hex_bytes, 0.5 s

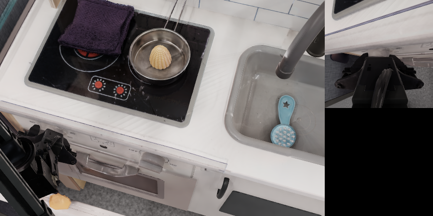R -196 653 235, -20 73 66, 86 45 -23, 41. Camera 659, 0 91 41, 100 0 0

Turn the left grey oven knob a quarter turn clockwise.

80C7F180081A81286400D
